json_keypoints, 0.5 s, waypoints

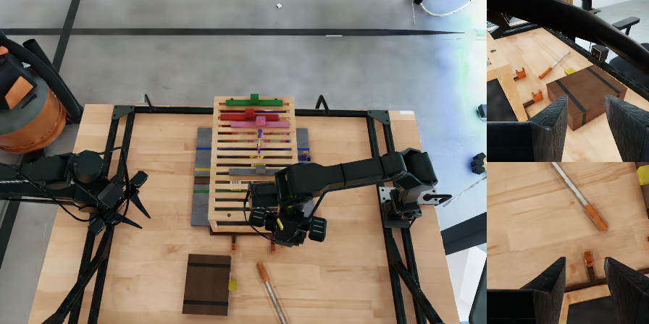R -120 -89 170, -43 6 -90, 23 97 -4, 30. L -91 270 218, -52 -77 -36, -83 56 0, 27. Camera -297 12 1047, 41 1 -91, 2 -100 0
{"right": {"points": [-68.1, -96.8, 278.4, -125.5, -113.3, 171.3, -114.1, -64.7, 169.4]}, "left": {"points": [-28.3, 362.9, 262.0, -110.8, 283.8, 218.4, -71.5, 257.0, 218.6]}}

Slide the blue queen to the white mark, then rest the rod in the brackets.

{"right": {"points": [-143.4, -20.7, 153.9, -178.2, -63.5, 44.4, -198.4, -18.1, 44.4]}, "left": {"points": [-28.2, 362.9, 262.0, -111.1, 284.0, 218.4, -71.3, 256.8, 218.5]}}
